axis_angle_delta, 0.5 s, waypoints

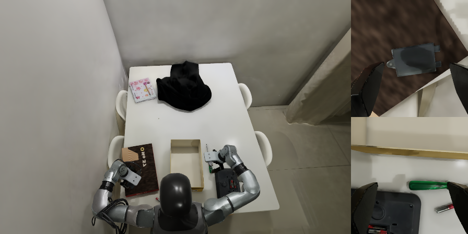R 256 -193 129, -7 39 -92, 100 1 -7, 75. L 205 247 78, -12 -19 -97, -86 52 0, 73. Camera -94 23 1164, 54 -3 -84, -4 -100 1

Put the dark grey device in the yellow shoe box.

right position: -0.7 -5.6 -2.9; rotation: -0.89 0.44 0.14 1.6; gripper: 7.5
left position: 0.0 0.1 0.0; rotation: -0.08 0.40 0.91 0.4; gripper: 7.4
